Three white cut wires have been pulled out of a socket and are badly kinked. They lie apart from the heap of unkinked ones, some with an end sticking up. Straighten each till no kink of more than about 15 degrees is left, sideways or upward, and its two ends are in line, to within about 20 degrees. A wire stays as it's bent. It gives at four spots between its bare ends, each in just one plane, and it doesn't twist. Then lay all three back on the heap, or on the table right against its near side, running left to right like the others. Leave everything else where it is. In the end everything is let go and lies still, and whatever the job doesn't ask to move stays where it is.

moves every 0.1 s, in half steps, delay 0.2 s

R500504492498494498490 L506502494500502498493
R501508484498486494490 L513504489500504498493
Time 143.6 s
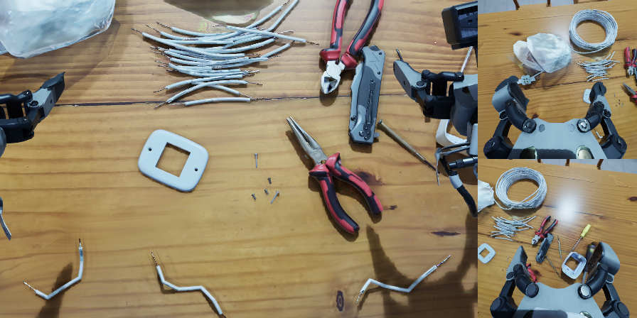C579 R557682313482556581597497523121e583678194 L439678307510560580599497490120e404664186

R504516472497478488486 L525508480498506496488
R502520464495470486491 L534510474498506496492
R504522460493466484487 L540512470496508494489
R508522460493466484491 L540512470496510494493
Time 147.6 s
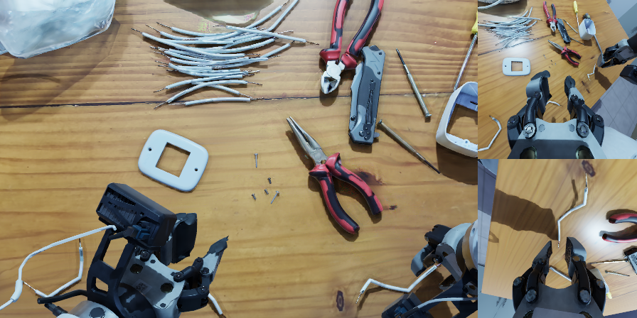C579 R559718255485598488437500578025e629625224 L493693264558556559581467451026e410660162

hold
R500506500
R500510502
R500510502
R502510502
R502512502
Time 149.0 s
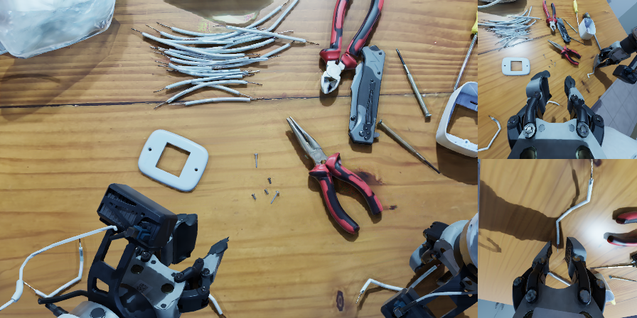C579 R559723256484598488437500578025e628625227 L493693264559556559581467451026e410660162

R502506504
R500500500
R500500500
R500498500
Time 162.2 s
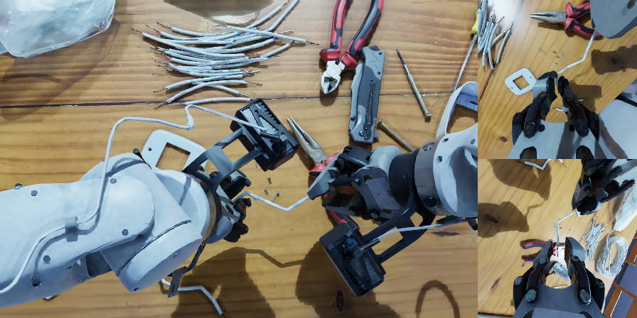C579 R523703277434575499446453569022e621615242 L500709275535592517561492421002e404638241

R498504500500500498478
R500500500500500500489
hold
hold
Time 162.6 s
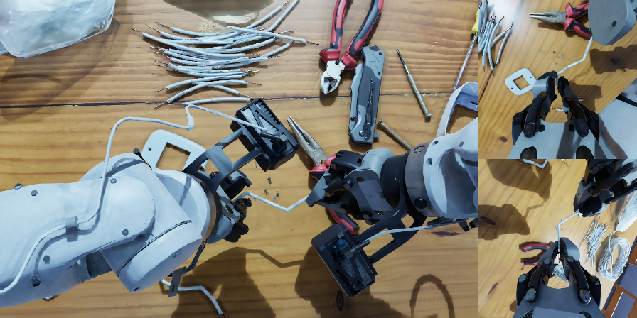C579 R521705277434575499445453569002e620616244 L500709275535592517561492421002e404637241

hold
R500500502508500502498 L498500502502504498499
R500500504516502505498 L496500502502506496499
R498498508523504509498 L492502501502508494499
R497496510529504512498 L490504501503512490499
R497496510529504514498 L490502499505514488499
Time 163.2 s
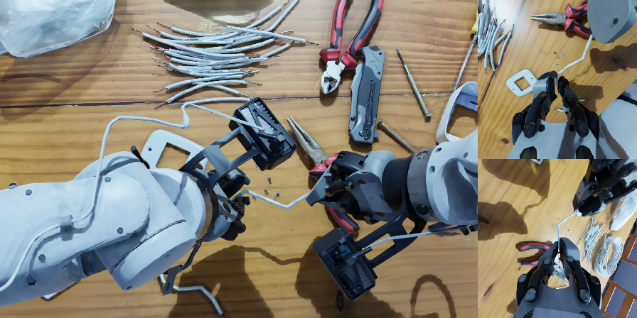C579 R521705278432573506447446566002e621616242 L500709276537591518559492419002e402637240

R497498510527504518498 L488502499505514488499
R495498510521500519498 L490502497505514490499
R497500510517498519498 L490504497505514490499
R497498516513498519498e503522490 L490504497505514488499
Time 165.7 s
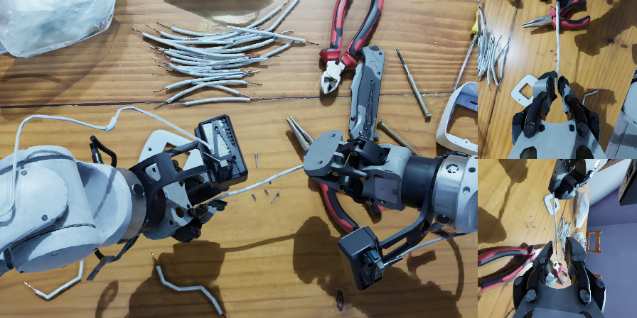C579 R521702285412541524474416547023e623624236 L494711275559580512533490406002e391634231

R518484463490510507500 L475506543508506506499
R490492461487514511500 L474506564509508509499
R482498465489510509500 L483502555510506507499
R478504465487510509500 L487500555510506507499
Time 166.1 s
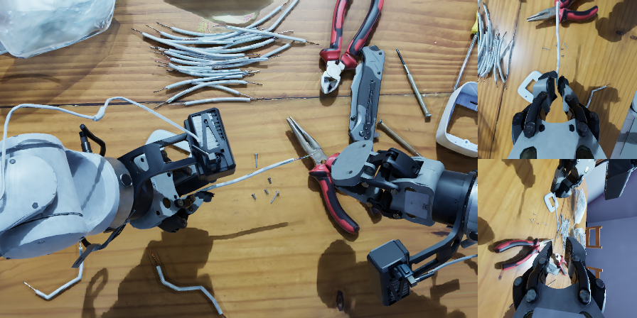C579 R527699282412539527478417551024e628621229 L490712278557581512530492405002e391633231

R470502464485514513500 L486504563509508509499
R467504458485512513500 L484504567509508509499
R465506458485512511500 L482504567512508507499
R465506458483514513500 L480504571511510509499e525506520
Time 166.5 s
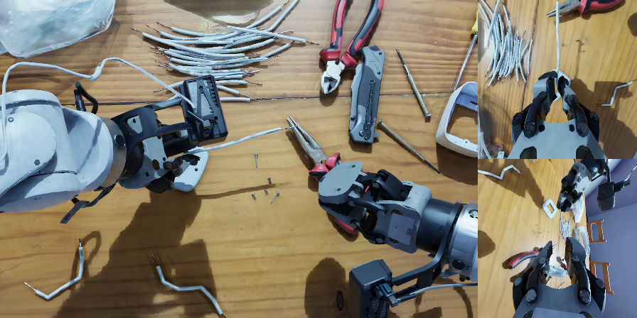C579 R523698276412534534492420560024e628623228 L485714291552584514524501403002e395632236

R465504458485512513500 L482504565509508509499
R470504462487510509500 L486504567510506507499
R472504466487510509500 L484508565510508507499
R476502470489508509500 L484506561510506507499
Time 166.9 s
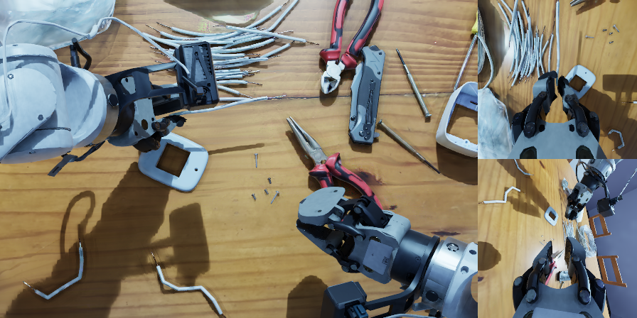C579 R517699270414530540505426567024e626627230 L481715304548586517518509402002e399632240

R483502477492504505500e496516496 L491512548506504506499
R491502485e500510492 L496516534
R495500492 L500516526502502502499
R495500492 L499514522
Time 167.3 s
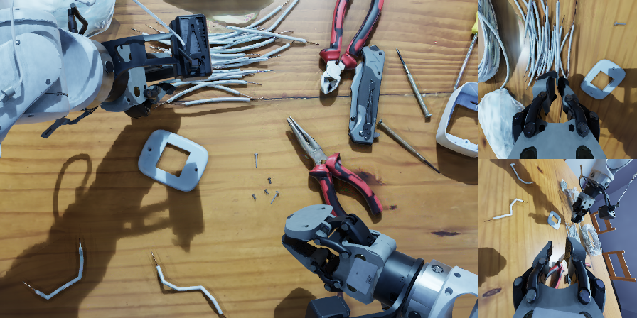C579 R514700266415529543512430570024e625630230 L478718314544588519513515402002e404632244

R494498494498500502500 L501510518502502500499
R494498494 L501504510
R496498494 L504504506
R496498494 L506506506
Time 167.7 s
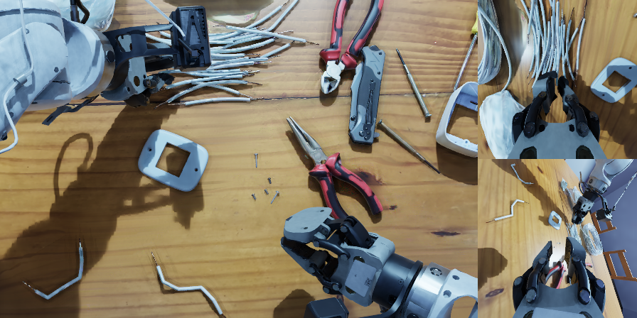C579 R513700266415529543512430571024e625631230 L477721318543588520512516402002e408633246

R496498496 L504510506
R496498496 L504512506
L504512504
L506506502
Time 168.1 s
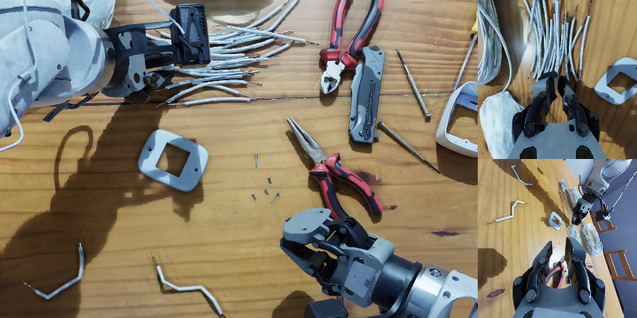C579 R513700265415529543512431571024e625631230 L477723320543588520512516402002e409634247

L506502500
L506500500
L504498498
L504498498
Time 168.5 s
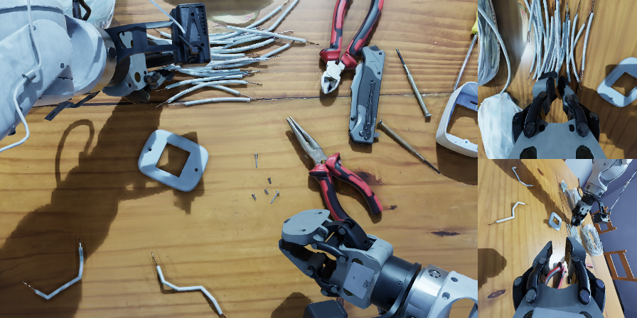C579 R513699265414529543513431571024e625631230 L477724320543588520512516402002e410634247

L504498498
hold
hold
L502500500500500500514
L502502500500500500512
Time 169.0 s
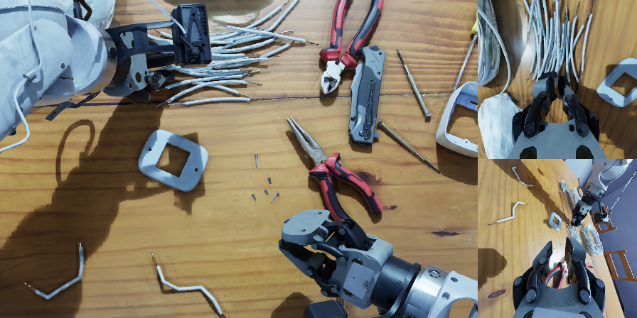C579 R513700265414529543513431571024e625631230 L477724320543588520512516402002e410634247

R502500500500502502500 L502482492500504500520
R502500500498504502500 L501462484500508500512
R502502498494506504500 L498442476500514502509
R504498498494508506500 L498434468500518504500
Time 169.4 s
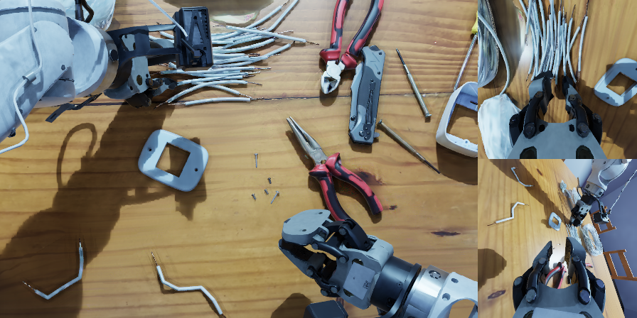C579 R513699265415528544514431571024e625631230 L478722318544588518510516402020e409634247

R504498498496506506500 L501448476502514502500
R504498498494508506500 L500468464502520502500
R506498498492510505500 L498480444500530506500
R506496498492512507500 L496490430498536508500
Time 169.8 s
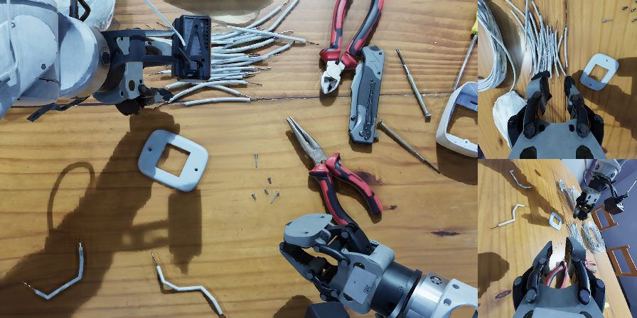C579 R513699264415527546519434573024e625632229 L478712312544589513498515401025e403628246

R506496498494512508500 L498494430498538506500
R506498496492510507500 L497500428498538506500e488466503
R506498496491510509500 L497500428498538508500e492460507
R506496500492512507500 L493500427499540510500
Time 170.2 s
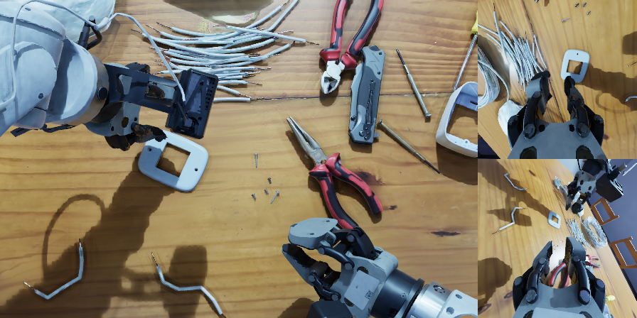C579 R514699263418526550527440575024e625633228 L477710298542591501473513405025e400625244

R506498498492512507500 L495498428498540508500
R506496498492512507500 L497498428498538506500
R506500496492510507500 L498498430498538506500e503464512
R506498498492510507500 L499500426498538508500e509458517
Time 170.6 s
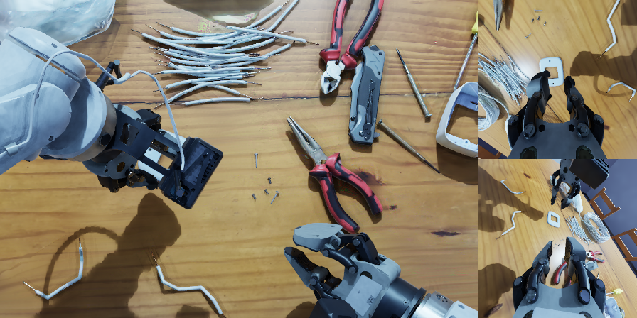C579 R515699263420525555536446576024e625634227 L477710283535593488446510416025e398620245

R506498498492512507500 L494500430499540510500
R506496498494512508500 L496506430498540508500
R504498496494510508500e503510480 L500512438498536506500
R504498498496506506500e505508480 L500510460498522504500e523468521
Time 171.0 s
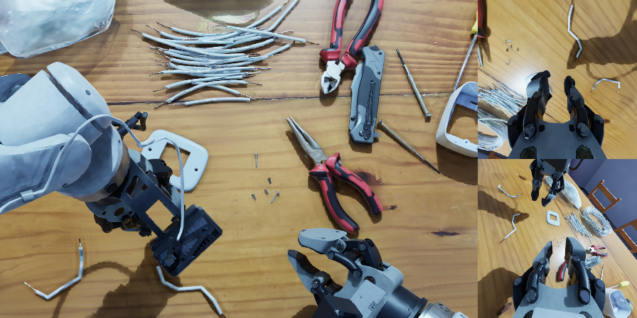C579 R516699262423524559544452576024e626635226 L476711269526594478425505434025e399614247

R506500498496506504500 L498514472498518504500e529466524
R504500500496506504500 L493518480502520506500
R504498500496506504500 L495520478500518504500
R504498502498504504500 L501514482500514502500
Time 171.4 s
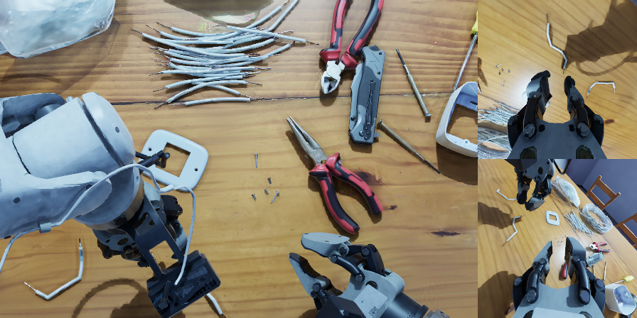C579 R517698261425524561548456576024e626636223 L476713261520594473416502446025e403610251

R502498502498504502500 L501512486500510502500e533470520
R504500502 L501512488500508502500e537464522
R504498502498504502500e503504486 L492510494502510504500
R504500502e503506484 L494510494500508502500
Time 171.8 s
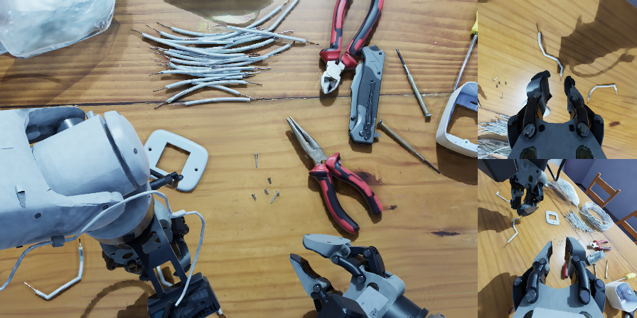C579 R517698261426524563551459576024e626636223 L476716256515594470410501456025e408608254

L499510492500508502500e531478514
R502500500498502502500 L498510494500506502500e537472516
L496504500
L496502504
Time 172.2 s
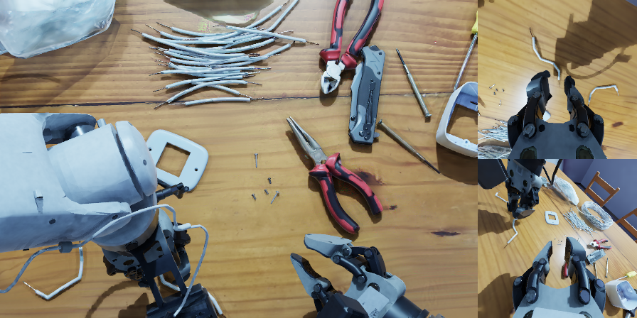C579 R517698261426524563552460575024e626637221 L476718254513594469408500460025e412605256

hold
hold
hold
hold
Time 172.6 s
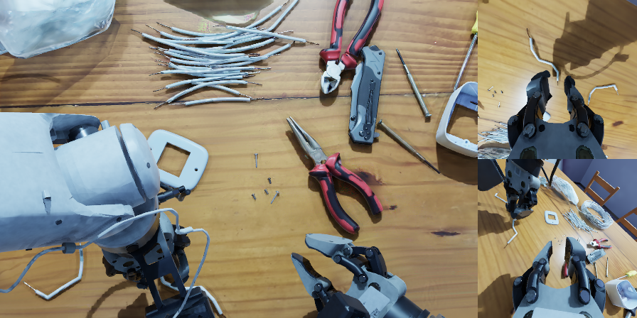C579 R518698261427523564553461575024e626637221 L475719254511594469408498462025e415603257

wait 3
L500508500502502500500
L498516500
L498522498502502500500
L498522498502502502500e527496510
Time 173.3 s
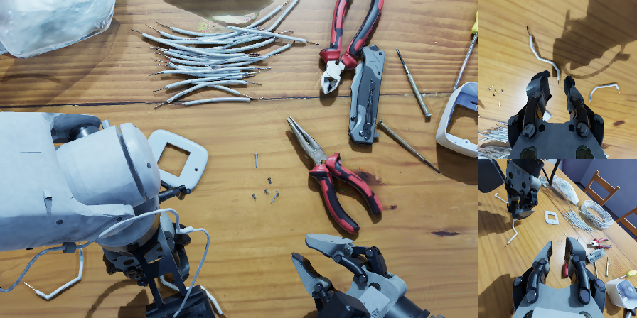C579 R518698261427524564553461575024e626637221 L476719254511595470407499462025e416603258

L498520496500502502493e531490512
L496516502500502502493
L496508502500500500477
L500504498500500500481
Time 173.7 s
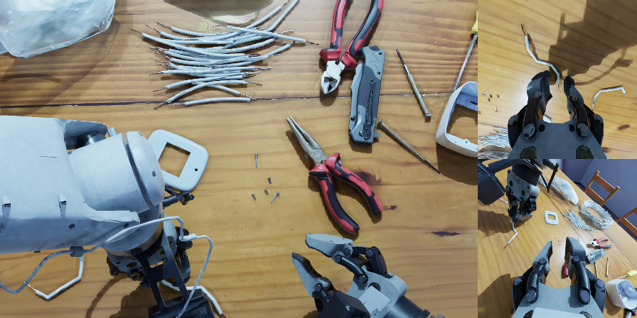C579 R518698261427523564553461575024e626637221 L476723254511595471407499463024e420603259

L500502496500500500491
L500500496
L500500496
L500500496
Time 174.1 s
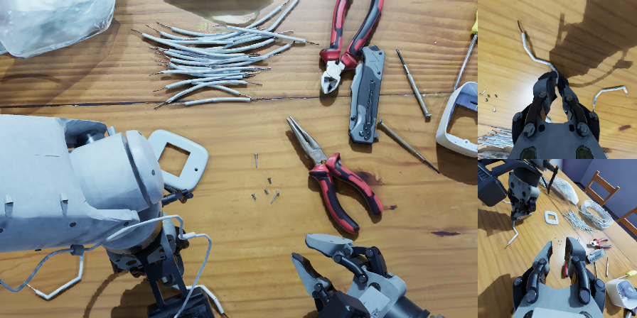C579 R518698261427524564553461575024e626637221 L475724255510595471407499463002e420603259

R498500500 L502486502498498498499
R496502502 L503472508
R492502505e499512492 L508458525494490494499
R491504509e497512492 L512454535493484490499e492466496
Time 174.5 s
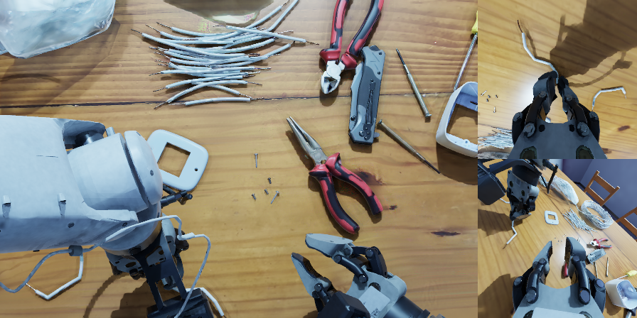C579 R518698261427523564553461575024e626637221 L475723254511595470407499463002e420602259

R491504509 L513464549491478485499e492478496
R492506507 L513476553489474483499
R492504507 L513484555487472483499
R491504509 L515486547489474483499
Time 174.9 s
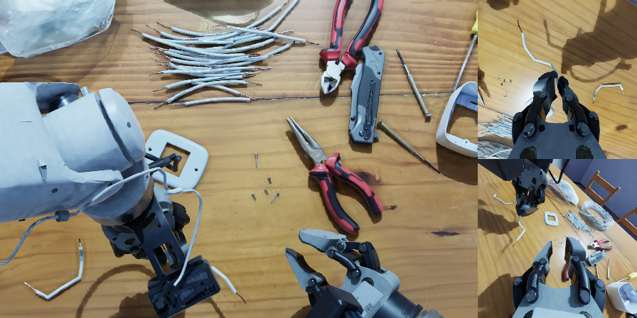C579 R516698263427523564553461575024e626639220 L478715260523591465412504452002e418599258

R494502508 L512490535493482490499
R496502506 L508492527493486492499
R496504506 L508492525493488492499
R496502506 L506494524495488492499
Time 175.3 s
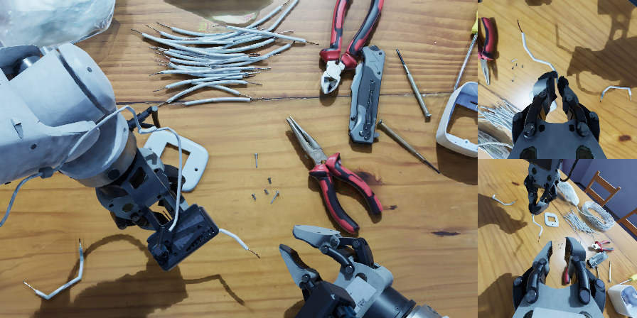C579 R514699264427523564553461575024e625640221 L481713268536586464421508440002e416601258

R496502506e499508490 L505494520496490494499
R498502504e501508488 L505496516496492494499
R500504502 L507496514496492494499
R500504502 L505496514496492496499
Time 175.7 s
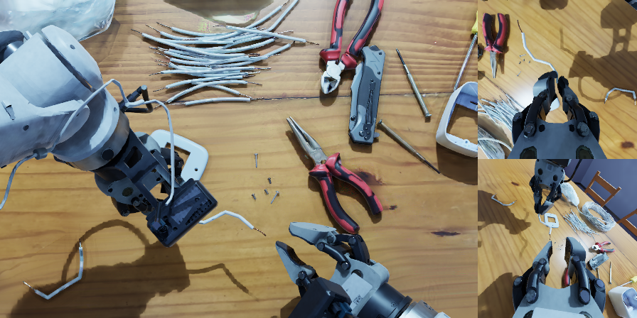C579 R513699265426523564553461575024e624641221 L482711272544582463426509433002e415603257

R498502504 L505494514496492496499e506498502
R498502504 L503494512498494496499
L500498508
L500498504
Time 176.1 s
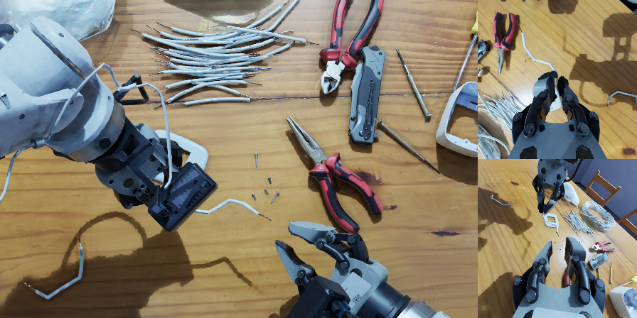C579 R513700265427523564553461575024e624642220 L483710274549579463430509429002e415604257

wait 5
R490504507
R481508515
R470508524500502500500
R466512528
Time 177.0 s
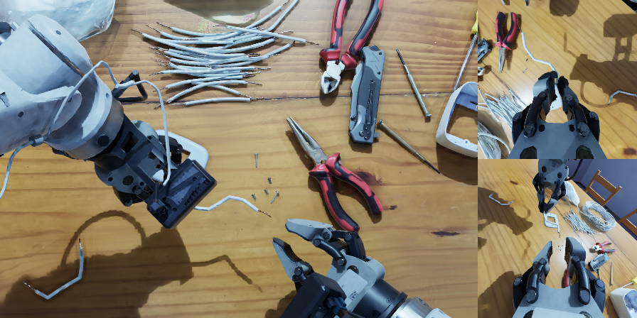C579 R513700266427524564553461575024e623643221 L483710275549579463431510428002e415604258

R468508526
R477508523
R481506517500502500496e486520499
R485504513e488518497
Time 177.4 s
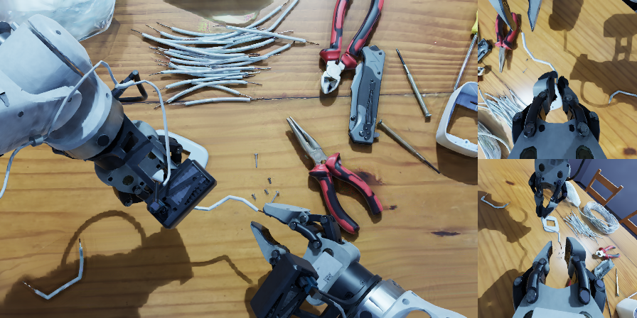C579 R507702270427524564554461575024e619648225 L483710275549579463431510428002e415604258

R492502505500500500477
R498502502500500500479
R500500500500500500490
hold
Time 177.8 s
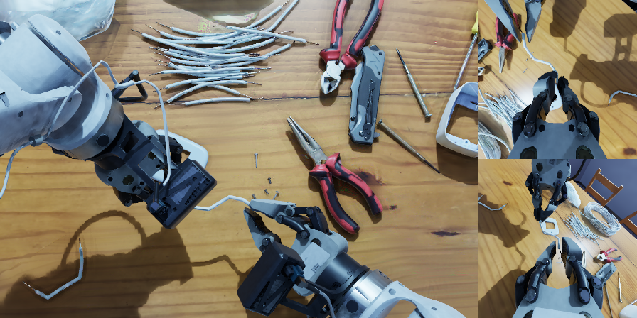C579 R504703273428524565554461575006e616650225 L483710275549579463431510428002e415604258

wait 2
R502500500492500498498 L500502502502496500499
R504500500484500495498 L500502506504492500499
R504494502476500495498 L499504510506488502499
R504494504468500492498 L499504516510484505499e486490493
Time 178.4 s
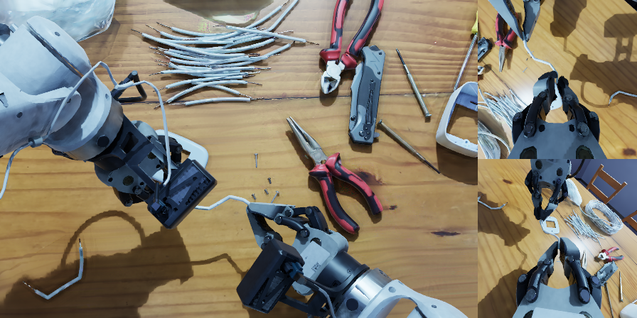C579 R504704273428526564554463576002e617650225 L483710275550579464432510428002e415604257

R504490502468498494498 L499504518512482503499
R502488502472498496498 L497502518512482503499
R502492500478496499498 L497504518512480505499
R504492502482496499498 L499502522514480505499
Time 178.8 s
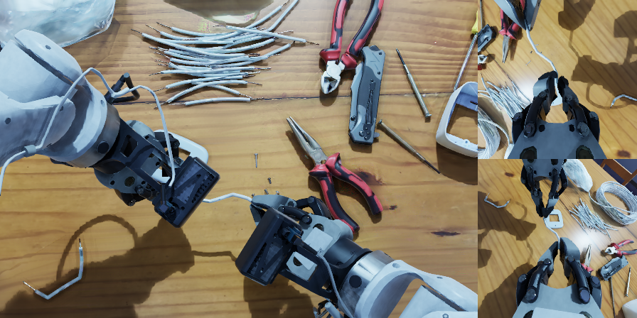C579 R505703274430545556552479583002e619645227 L483711278552582476440514421002e412602256

R506496500486494499498 L499500522514482505499
R504496500490494499498 L497500520512482505499
R504500502496496500498 L497502514508488502499
R504500502500496500498 L495502514506490502499
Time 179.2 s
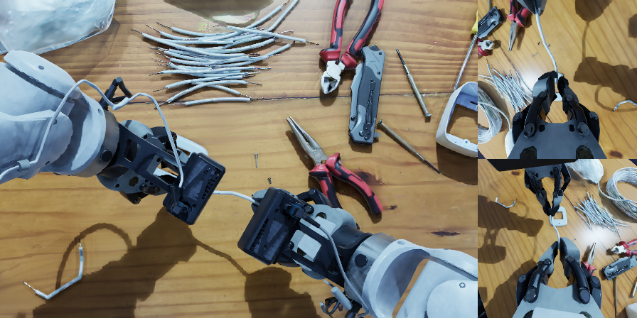C579 R505702274429551548549488586002e620643228 L484712281552585488450519416002e408601254

R504502500500494498498 L493502516508488504499
R504502498500494498498 L493504518508486504499
R506502498502494498498 L491502517508486504499
R506504496502494498498 L489504519508488504499
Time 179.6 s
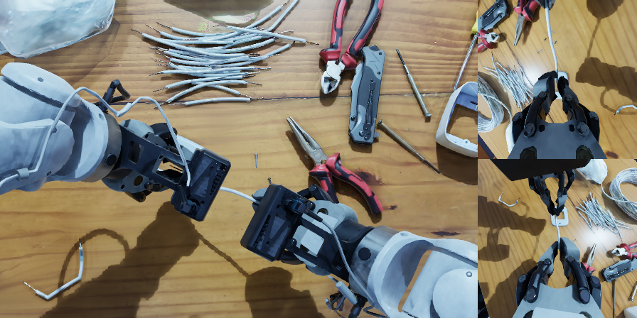C579 R505702274427552544545489588002e621641228 L485712283552586497457523413002e407601253

R504504496 L487504515506492504499
R504506494 L485506513504494504499
R502506494 L485506511502496504499
R502506494 L485506511502496504499
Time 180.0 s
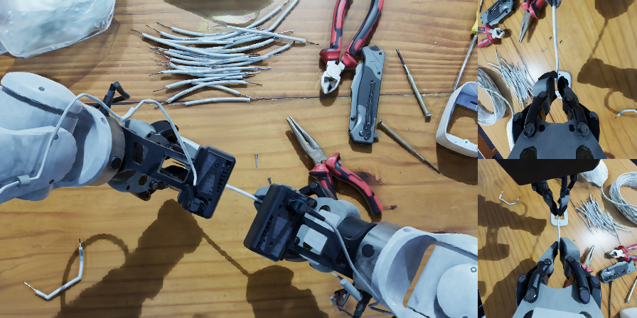C579 R506702275426552543543488589002e622641228 L485711285551586502462525411002e406601253

R502506494 L483506511502496504499
R502506494 L483506511502498504499
R502506494 L483506511502498504499
R502506494 L483506511504496504499
R502506494 L485506511504496504499
R502506494 L483506509502496506499
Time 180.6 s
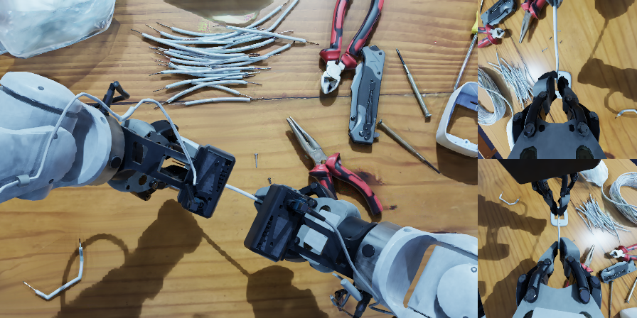C579 R506702275426552543543488590002e622641228 L485711285552586502462525411002e406601253

R502506494 L483506509502498506499
R502504494 L485506511
R502506494 L485508511
R502504494 L485508511
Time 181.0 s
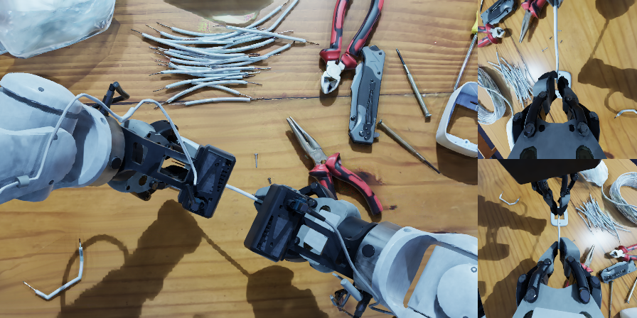C579 R506702275426552543543488590002e622641228 L485711285551586503462525411002e406601253

R502504494 L483506511
R502504494 L483506509
R500506496500500500521 L483506509
R498506498500500500521 L483506511
R513496491500500498518 L483506509
R527482484500498500505 L494502502
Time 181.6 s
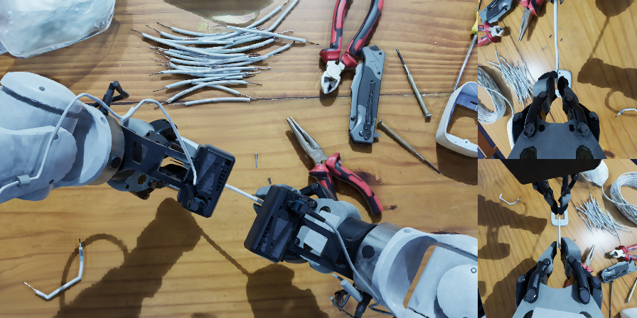C579 R506702274426552543543488590013e622640227 L484712286550587504462525411002e406601253

R539470478496504502500 L489506511500494502499
R546466477494508502500 L487508521498490506499
R529472488490518505500 L490508533497480512499
R514482501483526509500 L497506542499474516499
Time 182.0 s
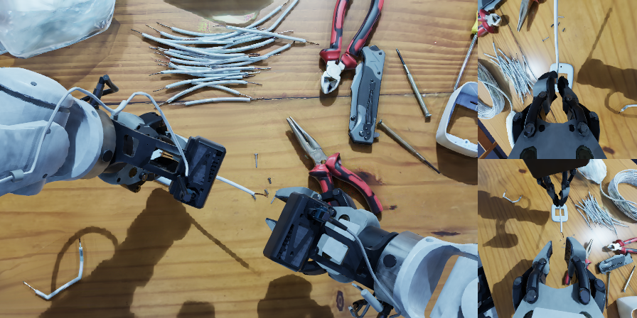C579 R510699272426552542544489589024e625636225 L482712288548587505463525411002e406601252

R500488506481528513500 L503504546499472516499
R497490510481528513500 L503506548497470518499
R493492510481528513500 L501506550497468520499
R493490512481530513500 L503504550499470520499
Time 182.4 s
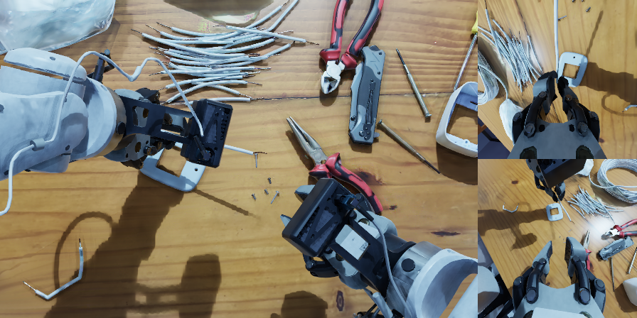C579 R515695272431553549558501581024e628634221 L479714296537592511478521405002e409601255

R493492510481528513500 L503506550499470518499e539524516
R494492508483526513500 L503510548497472516499e541530515
R496494504490514507500 L506508528498484508499
R496496500494506504500 L509512521500492504499
